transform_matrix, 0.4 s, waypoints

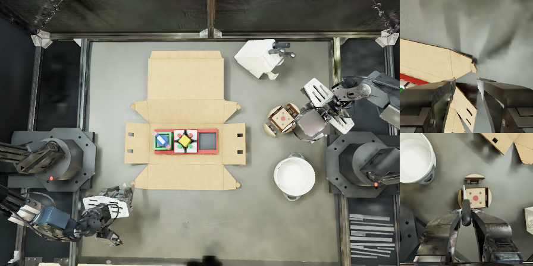R 126 -266 134, -16 27 -95, 77 64 5, 13. L -84 250 54, 37 -31 -87, -2 94 -35, 27. Camera 4 4 860, 10 3 -99, 2 -100 -3
right matrix: -0.623 0.766 -0.159 0.126 0.719 0.641 0.270 -0.266 0.309 0.054 -0.949 0.134; gripper: 0.013
left matrix: -0.929 -0.023 0.369 -0.084 -0.147 0.938 -0.314 0.250 -0.339 -0.346 -0.875 0.054; gripper: 0.027

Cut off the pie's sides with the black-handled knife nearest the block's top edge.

right matrix: -0.625 0.768 -0.137 0.138 0.719 0.635 0.283 -0.257 0.304 0.078 -0.949 0.185; gripper: 0.000
left matrix: -0.930 -0.021 0.368 -0.084 -0.146 0.938 -0.314 0.250 -0.339 -0.345 -0.875 0.054; gripper: 0.028
